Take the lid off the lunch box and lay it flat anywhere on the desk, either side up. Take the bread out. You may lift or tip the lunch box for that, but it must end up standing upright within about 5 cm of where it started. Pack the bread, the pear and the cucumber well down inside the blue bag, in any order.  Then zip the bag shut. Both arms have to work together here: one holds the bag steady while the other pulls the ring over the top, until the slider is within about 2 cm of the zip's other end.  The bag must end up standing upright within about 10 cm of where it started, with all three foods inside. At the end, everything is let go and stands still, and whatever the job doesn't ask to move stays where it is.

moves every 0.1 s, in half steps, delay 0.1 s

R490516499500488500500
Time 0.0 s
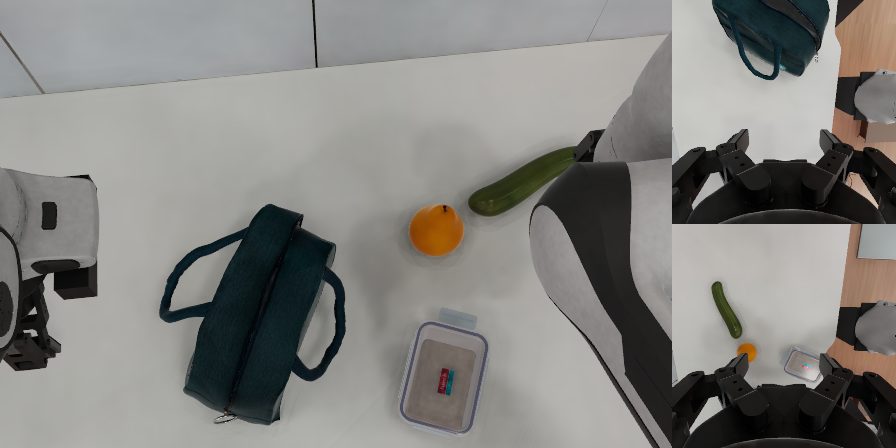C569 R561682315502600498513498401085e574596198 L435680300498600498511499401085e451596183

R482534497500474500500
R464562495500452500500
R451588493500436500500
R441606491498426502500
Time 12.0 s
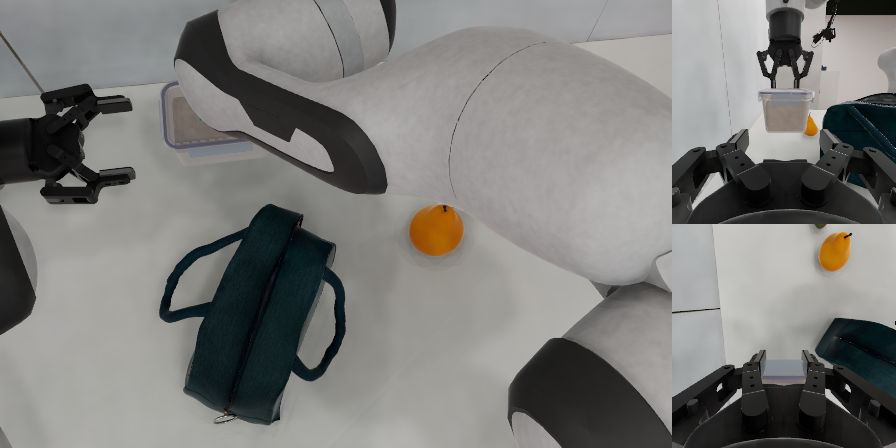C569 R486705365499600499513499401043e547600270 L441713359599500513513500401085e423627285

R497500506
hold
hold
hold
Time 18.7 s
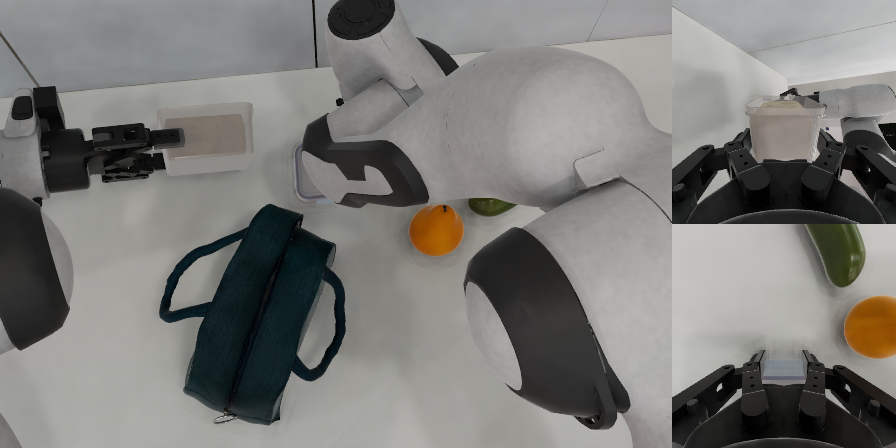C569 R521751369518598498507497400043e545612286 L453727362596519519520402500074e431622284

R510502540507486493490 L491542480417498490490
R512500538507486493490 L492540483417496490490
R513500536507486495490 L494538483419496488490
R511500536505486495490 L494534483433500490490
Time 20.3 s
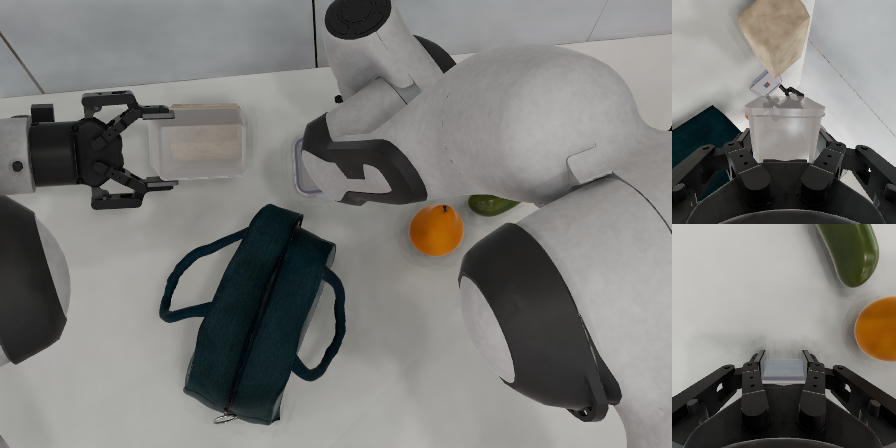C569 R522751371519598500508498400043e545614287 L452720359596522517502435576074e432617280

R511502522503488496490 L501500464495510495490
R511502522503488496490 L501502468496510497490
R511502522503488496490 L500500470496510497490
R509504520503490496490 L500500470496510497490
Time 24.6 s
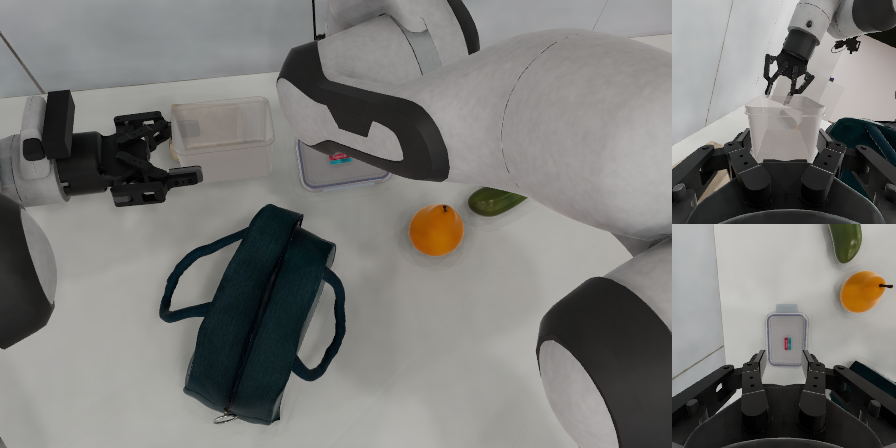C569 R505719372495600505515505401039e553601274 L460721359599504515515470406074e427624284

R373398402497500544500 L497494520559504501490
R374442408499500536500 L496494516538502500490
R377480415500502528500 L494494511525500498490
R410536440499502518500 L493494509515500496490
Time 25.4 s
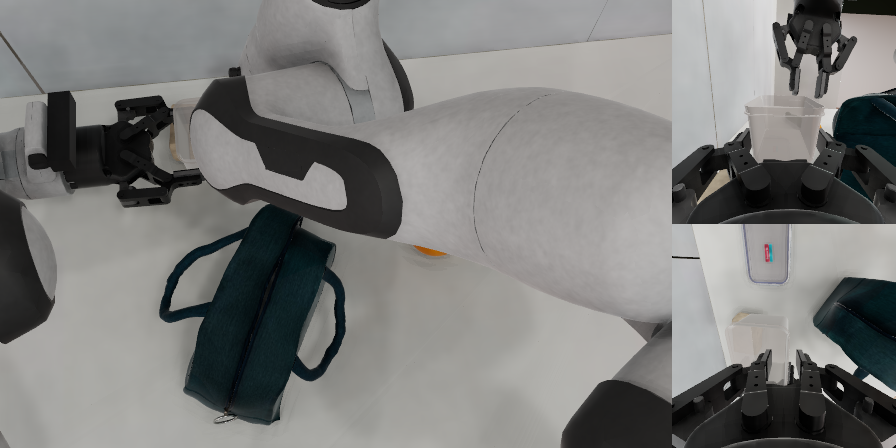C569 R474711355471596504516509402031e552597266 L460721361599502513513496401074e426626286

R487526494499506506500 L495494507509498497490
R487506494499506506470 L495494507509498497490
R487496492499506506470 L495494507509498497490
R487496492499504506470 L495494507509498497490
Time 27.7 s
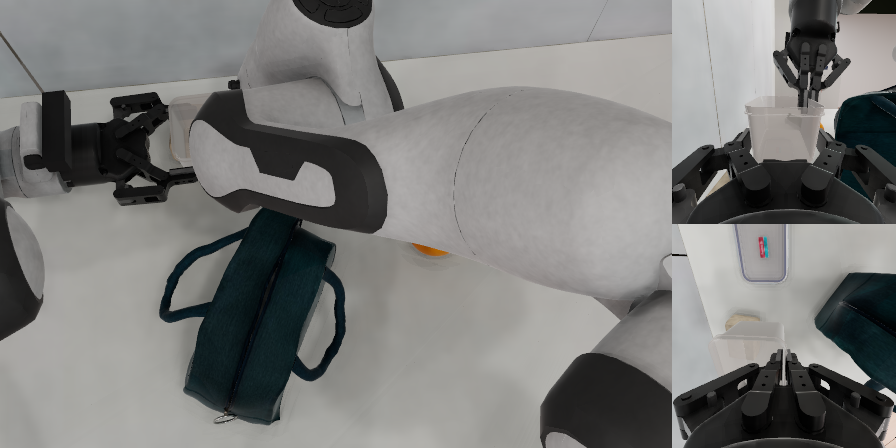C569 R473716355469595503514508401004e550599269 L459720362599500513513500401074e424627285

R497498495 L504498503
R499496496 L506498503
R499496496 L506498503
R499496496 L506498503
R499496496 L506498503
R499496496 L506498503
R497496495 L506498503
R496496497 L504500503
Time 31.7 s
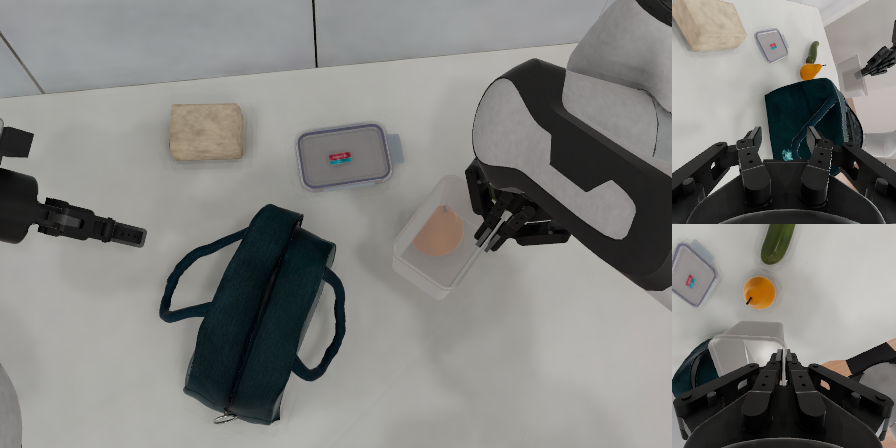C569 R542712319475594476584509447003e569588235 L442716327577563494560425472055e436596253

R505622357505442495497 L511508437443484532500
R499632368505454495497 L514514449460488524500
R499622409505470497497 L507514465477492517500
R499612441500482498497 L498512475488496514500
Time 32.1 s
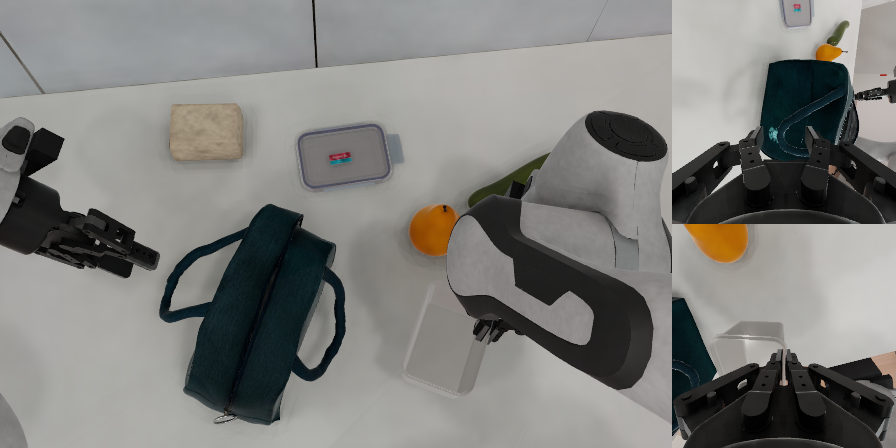C569 R542731299483595474594508468003e569588234 L446717319571568482568427494051e438594250

R496584473498488502497 L492506487494498511500
R495562493496492501497 L489500490496498512500
R493540503496494501497 L489498492497498510500
R491524505498494502497 L491498493497498510500
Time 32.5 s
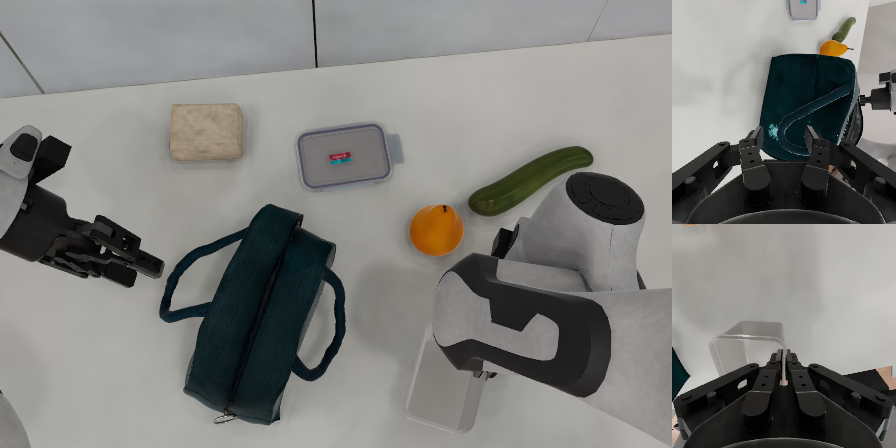C569 R543740295484595474595508470003e567588239 L446718318571568481569428496051e439594250

R489512508497494504497 L491498493497498510500
R487508508497494504497 L491498493497498510500
R487506506497494504497 L491498493497498510500
R487508504498494502497 L491498493497498510500
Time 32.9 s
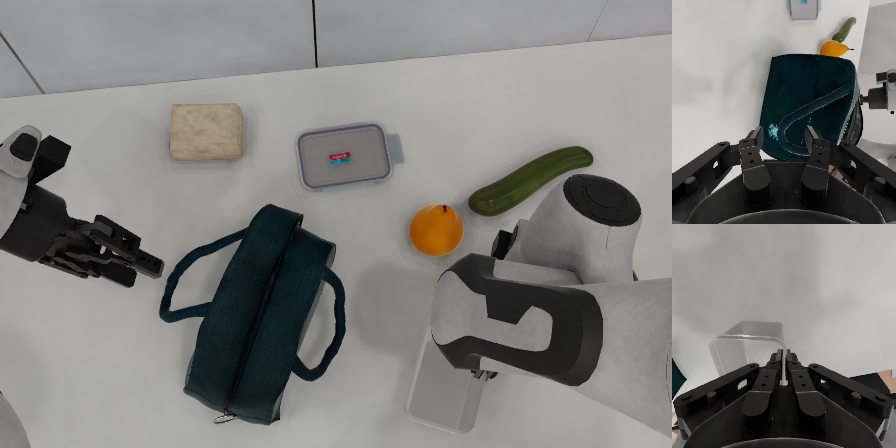C569 R543741296484595474595508470003e567588242 L446718318571568481569428496051e439594250

R488508502498494502497 L491498493497498510500
R490508502498494502497 L493498495499498508500
R490508502498494502497 L497498495
R490508502498496502497
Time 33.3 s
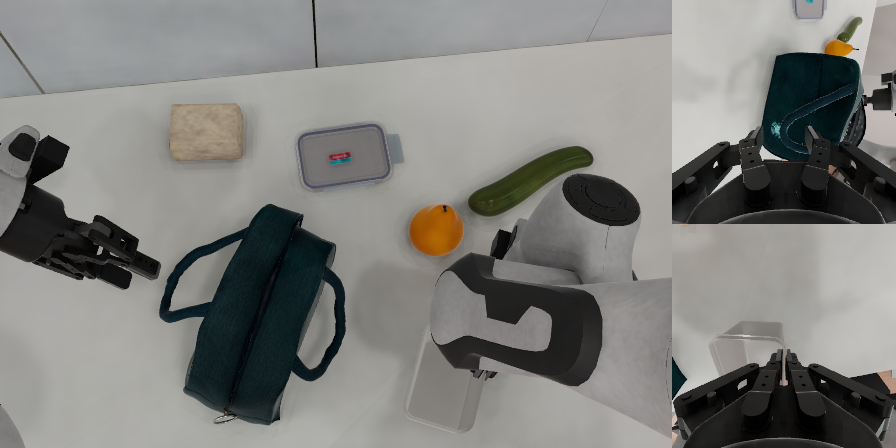C569 R543741296484595474595508471003e567588242 L445718318568570481571430497051e439593248

R490508502498496502497
R490508502498496502497
R490508502498496502497
R490508502498496502497
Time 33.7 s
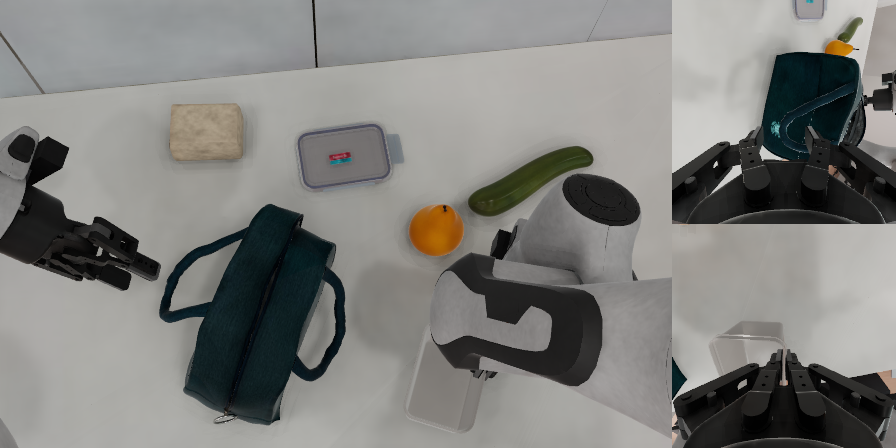C569 R543741296484595474595508471003e567588242 L445718317568571481572430497051e439593247

R490508502498496502497
R491508503
R495506503
R497504504
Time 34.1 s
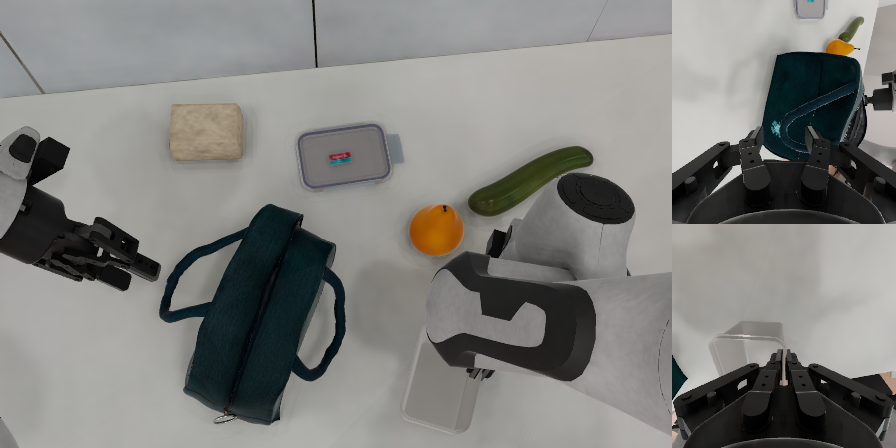C569 R542742296484595473596508472003e566588243 L445718317568571481572431497051e439593247

R500502502
hold
hold
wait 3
R500502502500498502522 L509510497
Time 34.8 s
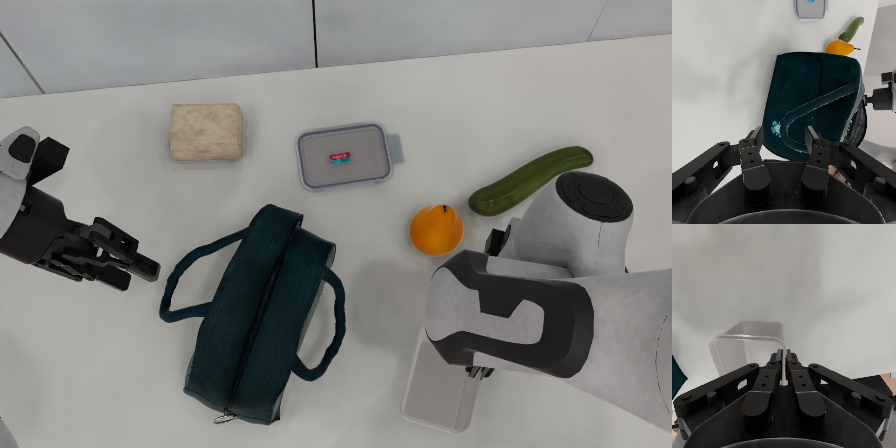C569 R542742296484595473596508472003e566588244 L445718317568571481572431498051e439593247

R500502500500498502522 L517520494
R505474509500500500522 L532538487
R511444518498500500511 L545552484
R521410548507510491500 L544550486
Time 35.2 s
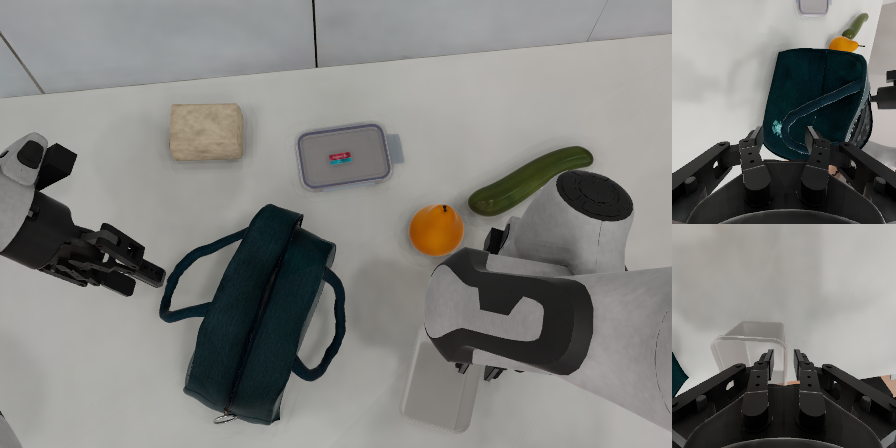C569 R541741296483595473596509473025e566588243 L446720316567572480573432498051e439593248

R535382576517522482500 L540544492
R545394606531540468509 L526530500
R545416618540552460509 L515518508503500494500
R544450624545560454521 L508512511505502495473
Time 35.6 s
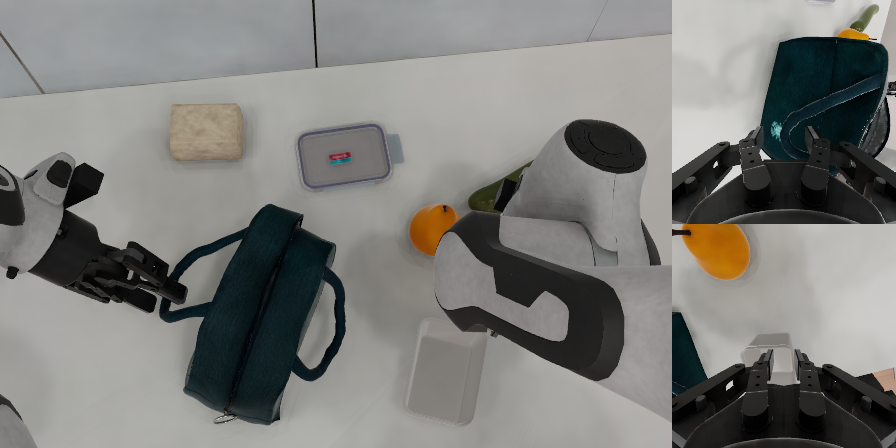C569 R544728313489598486592504460034e567588237 L451725313566572479574432499051e440593248

R541478630546562452513 L506510513505500495473
R539500633546564452524 L506510513505500495474
R538516639545564454513 L506510513505500495490
R533530634542560460516 L506510513505500495500
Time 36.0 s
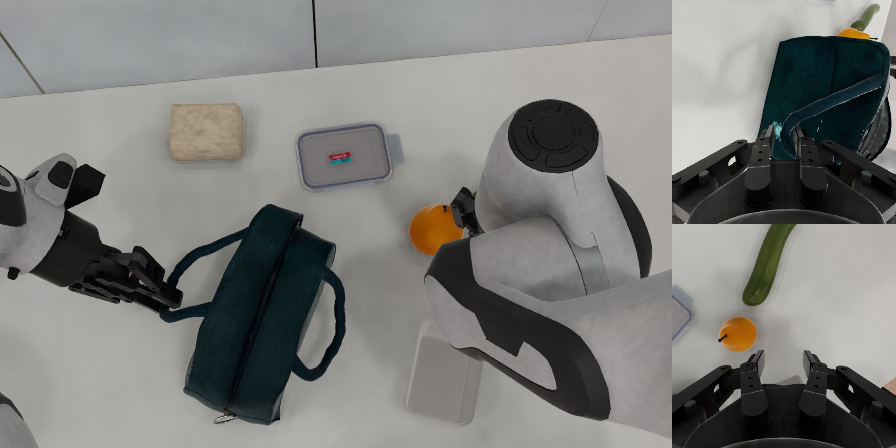C569 R548724329510599507578496438053e565588238 L451725313566572479574432499024e441593249

R529530616535550471505e512520625 L506510513505500495500
R528534622537552471505e520530638 L506510511505502495500
R526528599530540478500 L503508509
R530530583518528485500 L499504508
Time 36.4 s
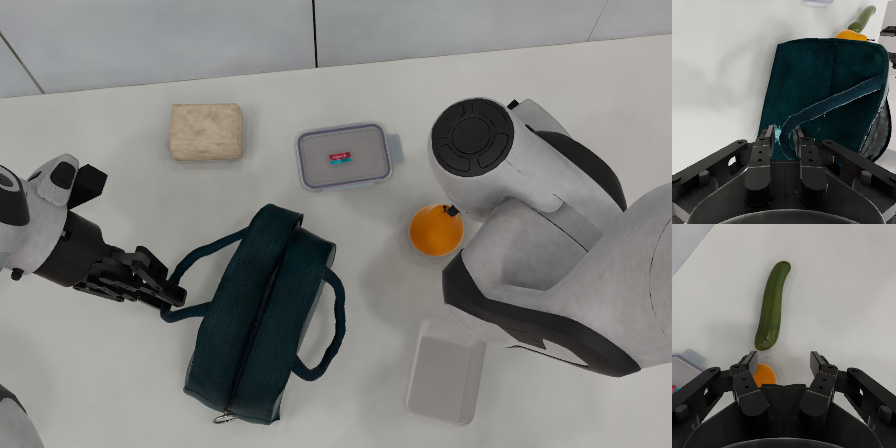C569 R550729344529594520561498421064e565590253 L452726313567571480573431498024e441594249

R534530572512516490500 L497500510
R537516552509510491500 L497498510
R535504536507508491500 L497498508
R533492523507506491500 L497498504
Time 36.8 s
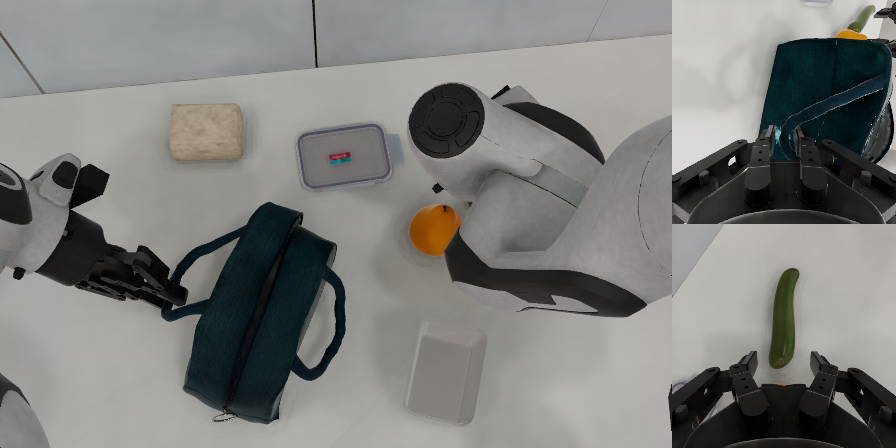C569 R551735352532593520556499417064e567594265 L452727314567571480572431497024e441594250

R532484517509506491500
R530482513509504491500
R531482511509504491500
R531482511509504491500
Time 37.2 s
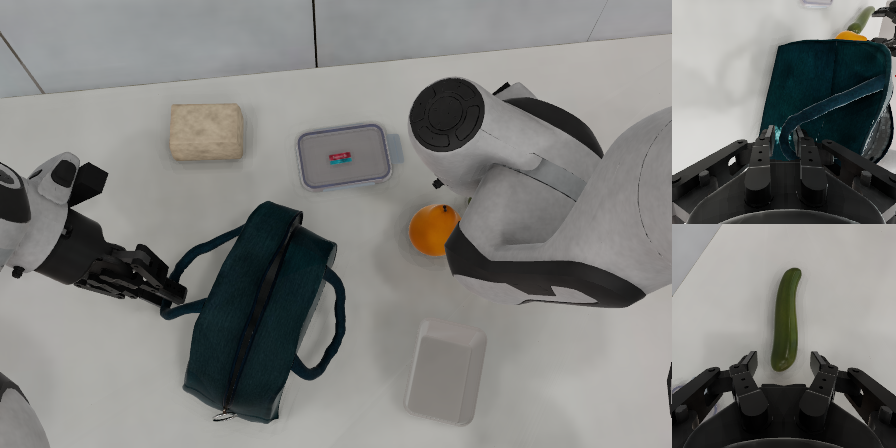C569 R551735353532593520555499417064e567595267 L452727314567571480572431497024e441594251

R531482511509506491500
R531482511509506491500
R531482511509506491500
R531482511509504491500
R531482511509504491500
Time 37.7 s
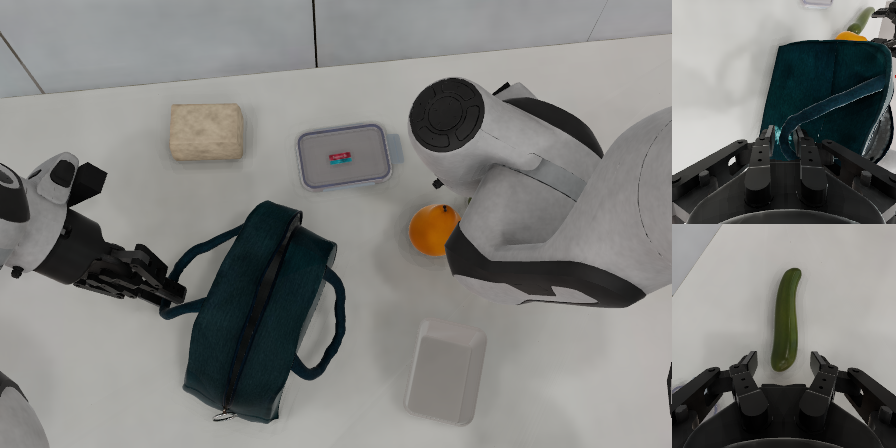C569 R551735353532593520555499417064e567595267 L452727314567571480572431497024e440594251

R529484508507504491500
R525484508507504493500
R523484507507504493500
R523484507507504493500
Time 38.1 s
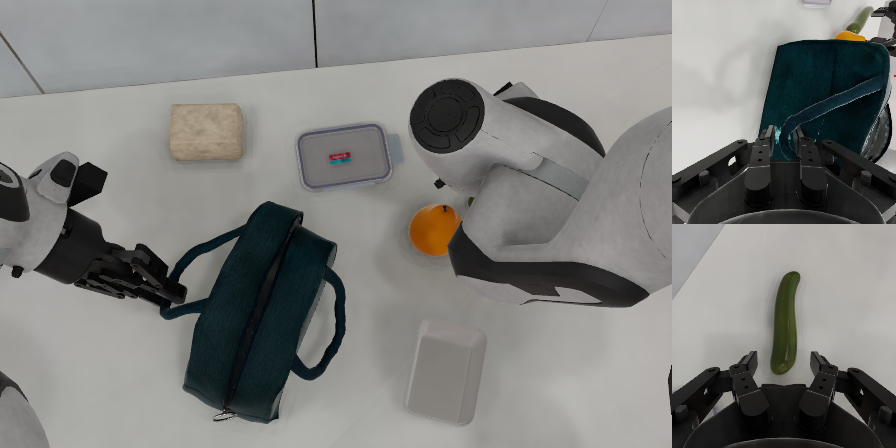C569 R552735354533592520555499416064e567595267 L452727314568571480572431497024e440594251

R523484507507504493500
R523484507507504493500
R523484507507502493500
R523484507507502493500
R519486505505502495500
R518486505505502495500
R516486504505502495500
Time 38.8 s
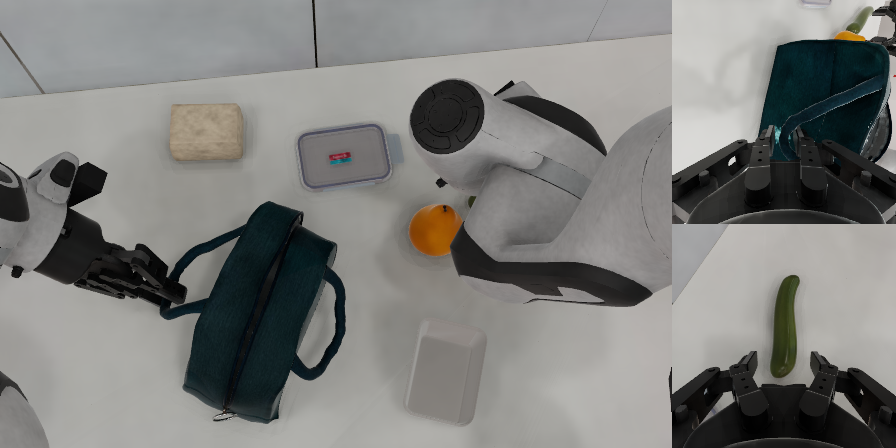C569 R553735354534592521554499416064e568595267 L452727314568571480572431497024e440594251

R516488504505502497500
R514488502505502497500
R514488502505502497500
R514488502505502497500
R514488502505502497500
R514488502505502497500
R514488502
R510488501
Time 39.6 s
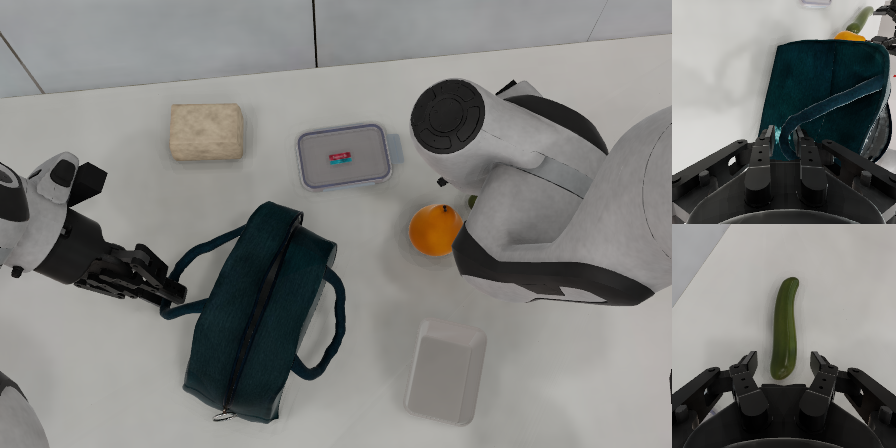C569 R554734355535591522554499416064e568595267 L452727314568571480572431497024e440594251

R506490499
R503494496
R501496496
R501500494
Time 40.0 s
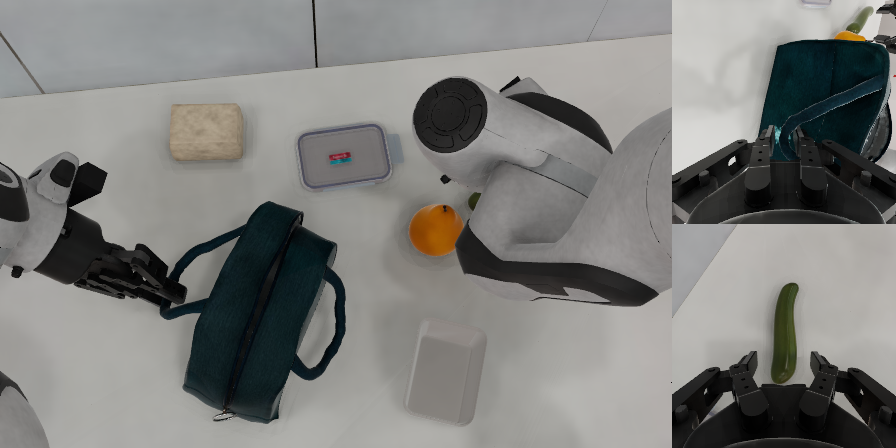C569 R555733355536591523553500415064e568595266 L452727314568571480572431497024e440594251

R501500494
R501500494
R501500494
R501500494
R501500494
R505512497 L487502504
R510522499 L475506506
R517544507 L454514513
R518564513498498502500 L439522517
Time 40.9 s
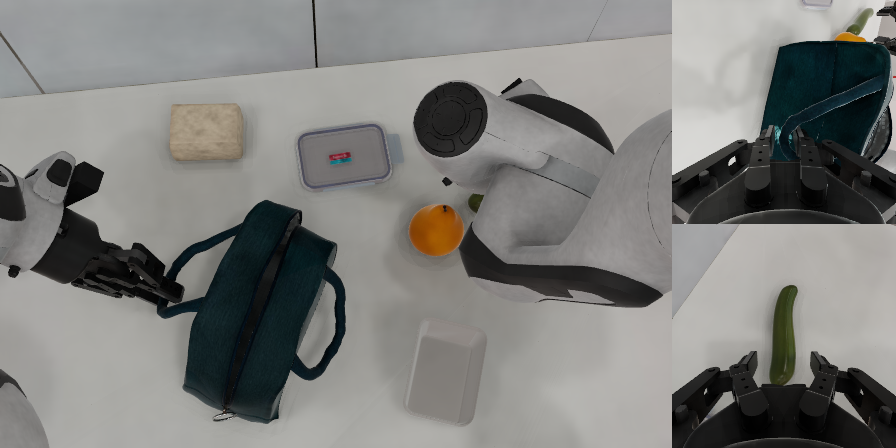C569 R556733355537590524554500416064e568595267 L451727315568571481572430497024e440595252

R518582517 L435536519
R513594522495498505500 L435548517
R506584525495498507500 L454548511
R500572528497498508500 L471544508
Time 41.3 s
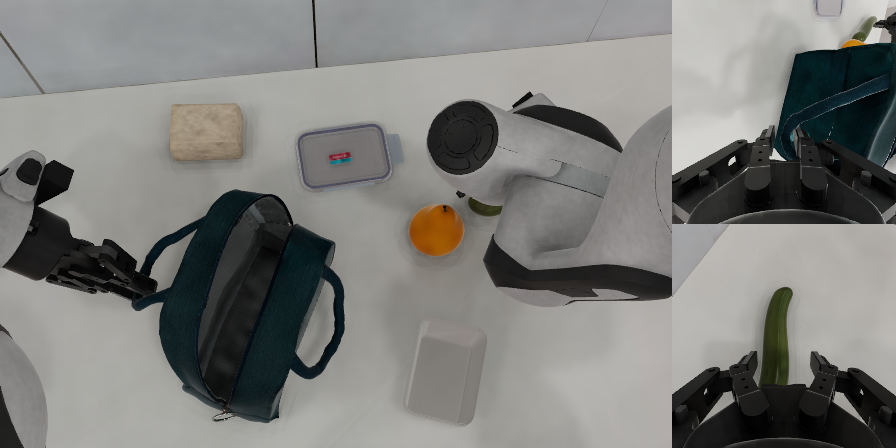C569 R561741355538589524554499416064e570597272 L442731317568571482572430497024e438598257

R492550527497498506500 L487528504
R487534522 L497512504
R485524518 L501502504
R485518516 L501496504
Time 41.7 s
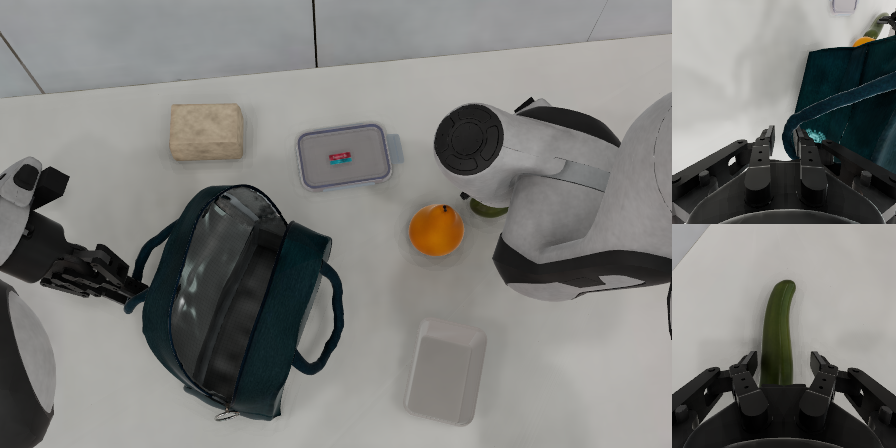C569 R563746357538590523555499416064e571601277 L439736318568571480572430497024e437601263

R486518514499498504460 L501494504
R486518514499498504460 L501496504
R486518514499500504460 L502496502
R486518512499500504460 L502496502
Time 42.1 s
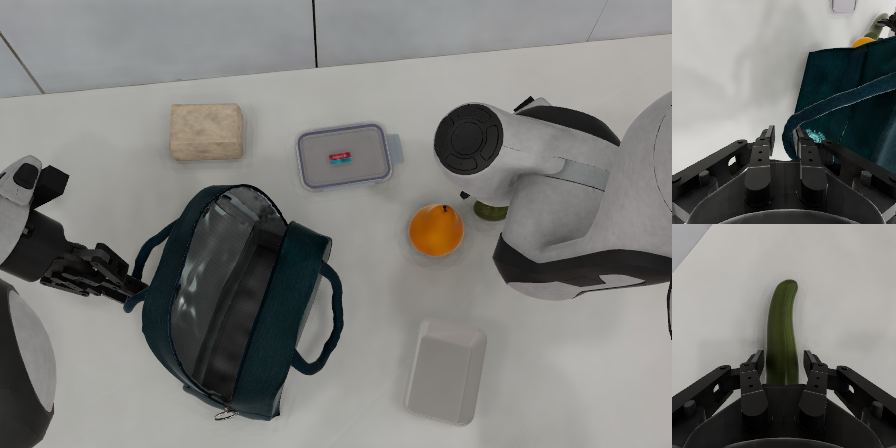C569 R562746357538590523555499416037e571601277 L439736318568571480572430497024e437601263

R486518512499500504463 L502496500
R486518512499498504463
R486518512499498504463
R486518512
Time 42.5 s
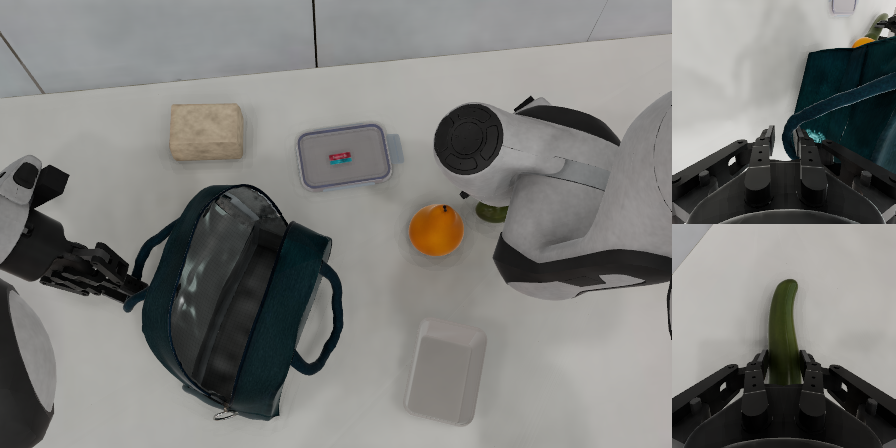C569 R563746357538590524555499416037e571601278 L439736318568571480572430497024e437601263

R486518512
R486518512
R486518510
R489518508
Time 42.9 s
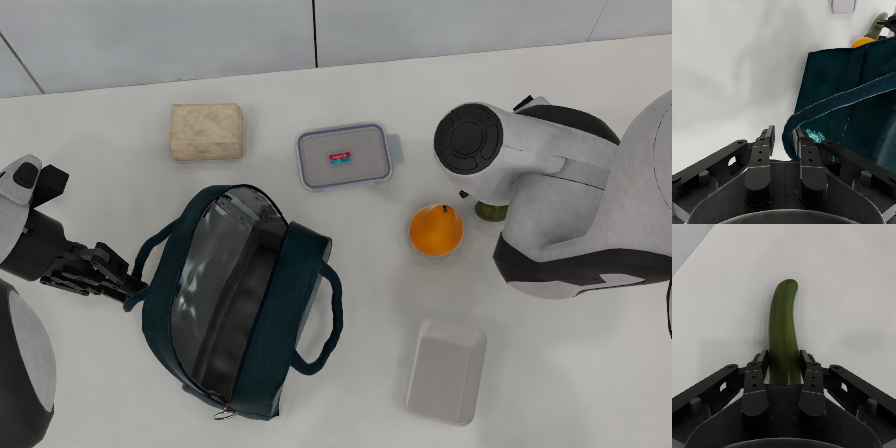C569 R562746358537590524555500416037e571601278 L439736318568571480572430497024e437601263

R489518504
R491518503
R492516501
R492516501
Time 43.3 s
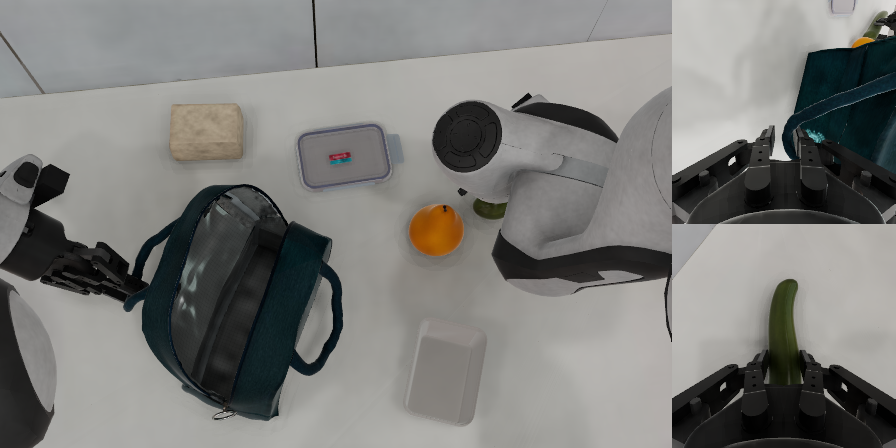C569 R562747359537590524555500417037e571601278 L439736318568571480572430497024e437601263

R492516501
R492516501
R492514501
R492514501
R492514501
R492514501
R492514499
R492514499
R492514499
R492514499
R490484497
R488454496
R476402486
R467354475
R454318459495486503490
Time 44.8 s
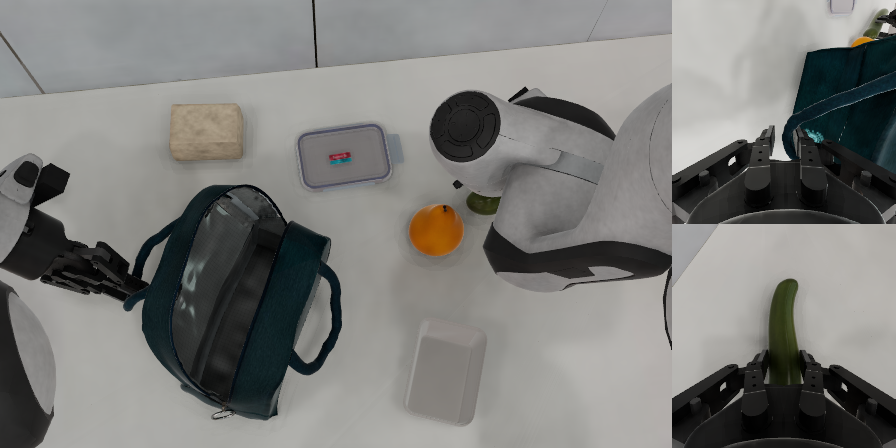C569 R558743360534591523554501416037e570600275 L439736318568571480572430496024e437601263

R453302436495476505490
R445312409493468507490
R441330392493464509490
R427356380491462509490
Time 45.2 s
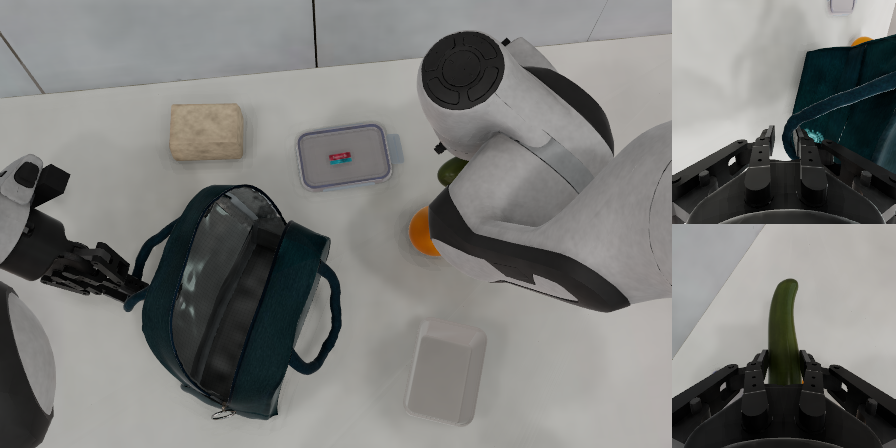C569 R543715356522594524565504424037e565591252 L439735318568571480572430496024e437601263

R411376378490462511490
R397394375490460513490
R393406377490460515490
R389420378489460517490
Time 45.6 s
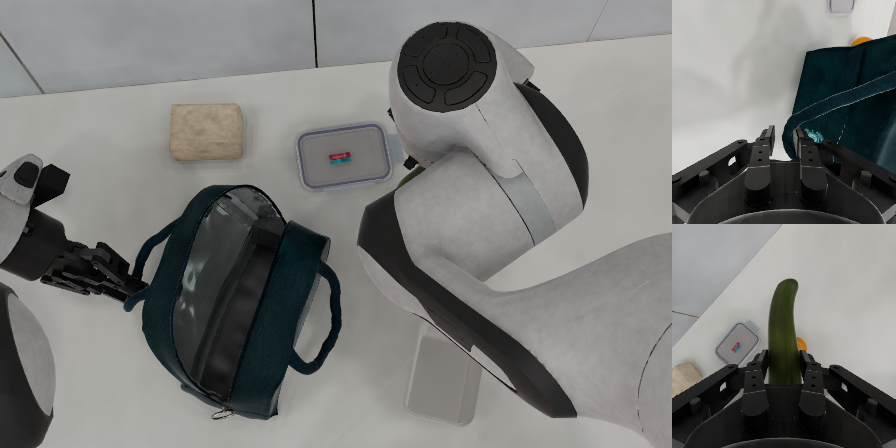C569 R527700345512596524576506436037e562588232 L439735318568571480572430496024e437601262

R387430378487460518490
R383440379487460520490
R378446381487458520490
R372452382487458520490
